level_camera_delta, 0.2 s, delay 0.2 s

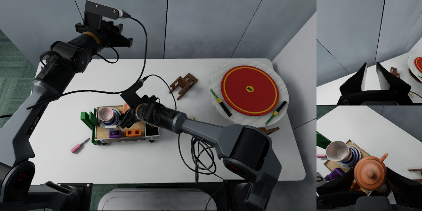R -90 707 299, -38 84 40, 72 -1 69, 80. L -124 449 465, 30 42 85, 94 1 -34, 27. Camera 837, 1 91 41, 100 -1 0

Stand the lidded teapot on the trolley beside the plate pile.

R501525501504501503493 L500500500500500500501
